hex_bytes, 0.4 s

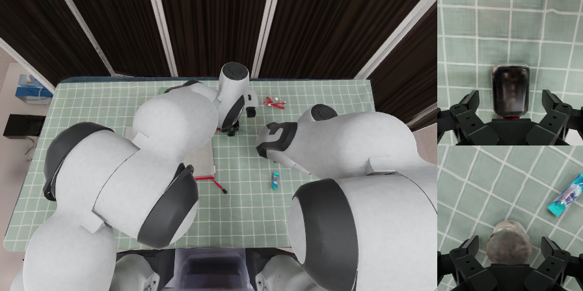R 267 844 270, -1 100 0, -89 -1 -46, 85. L 50 847 402, 0 100 0, 9 0 -100, 85. Camera 880, 1 94 34, 100 -1 0

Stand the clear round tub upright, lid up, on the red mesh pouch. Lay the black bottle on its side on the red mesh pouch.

8017FB8968008008000027FA803882800800800000
